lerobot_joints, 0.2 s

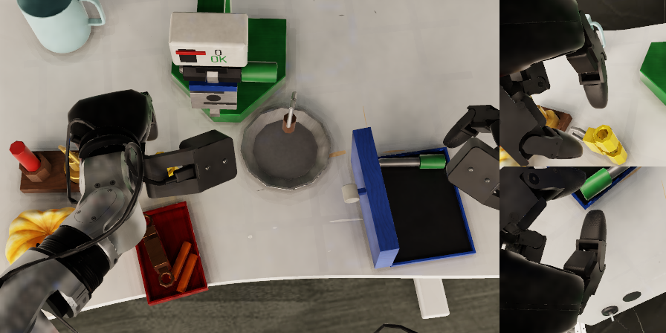R joints -2 -29 -8 22 -29 -3 6, 297 -247 47, 21 49 -85, 97 -20 12, 25, tips 3 66 131, 2 100 126, -44 44 62. L joints -44 38 -63 16 11 39 4, 358 128 74, -1 0 -100, -98 19 1, 39, tips 15 -57 131, 14 -102 134, -33 -36 59. Camera 65 55 777, 34 -6 -94, -18 -98 0
{"right_j1.pos": -2.0, "right_j2.pos": -29.1, "right_j3.pos": -7.6, "right_j4.pos": 22.5, "right_j5.pos": -29.2, "right_j6.pos": -3.5, "right_j7.pos": 6.3, "right_grip.pos": 25, "right_thumb_x.pos": 3.2, "right_thumb_y.pos": 66.5, "right_thumb_z.pos": 130.7, "right_index_x.pos": 1.5, "right_index_y.pos": 99.5, "right_index_z.pos": 125.7, "right_middle_x.pos": -43.6, "right_middle_y.pos": 44.4, "right_middle_z.pos": 62.1, "left_j1.pos": -44.1, "left_j2.pos": 38.2, "left_j3.pos": -63.4, "left_j4.pos": 16.2, "left_j5.pos": 10.8, "left_j6.pos": 38.9, "left_j7.pos": 4.0, "left_grip.pos": 39, "left_thumb_x.pos": 15.1, "left_thumb_y.pos": -57.2, "left_thumb_z.pos": 131.3, "left_index_x.pos": 14.2, "left_index_y.pos": -101.8, "left_index_z.pos": 134.1, "left_middle_x.pos": -32.7, "left_middle_y.pos": -36.3, "left_middle_z.pos": 58.9}

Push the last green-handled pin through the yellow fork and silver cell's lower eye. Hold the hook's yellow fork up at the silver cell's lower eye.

{"right_j1.pos": -2.0, "right_j2.pos": -29.1, "right_j3.pos": -7.6, "right_j4.pos": 22.5, "right_j5.pos": -29.2, "right_j6.pos": -3.5, "right_j7.pos": 6.3, "right_grip.pos": 31, "right_thumb_x.pos": 3.3, "right_thumb_y.pos": 67.0, "right_thumb_z.pos": 130.6, "right_index_x.pos": 1.6, "right_index_y.pos": 99.3, "right_index_z.pos": 125.7, "right_middle_x.pos": -43.6, "right_middle_y.pos": 44.4, "right_middle_z.pos": 62.0, "left_j1.pos": -43.4, "left_j2.pos": 37.0, "left_j3.pos": -64.0, "left_j4.pos": 19.9, "left_j5.pos": 11.3, "left_j6.pos": 37.1, "left_j7.pos": 5.8, "left_grip.pos": 45, "left_thumb_x.pos": 15.2, "left_thumb_y.pos": -57.8, "left_thumb_z.pos": 131.2, "left_index_x.pos": 14.3, "left_index_y.pos": -101.4, "left_index_z.pos": 134.0, "left_middle_x.pos": -32.7, "left_middle_y.pos": -36.3, "left_middle_z.pos": 58.9}
